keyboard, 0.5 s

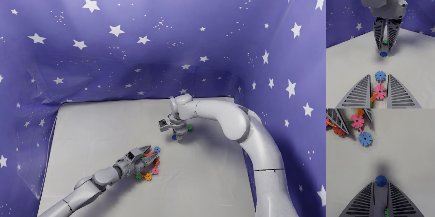R 73 1247 513, 0 100 1, -32 -1 95, 34. L -51 1234 421, 58 58 57, 70 0 -71, 43. Camera 1281, 0 88 47, 100 0 0

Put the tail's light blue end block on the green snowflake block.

R> f1 s1 L> r1 w2 z2
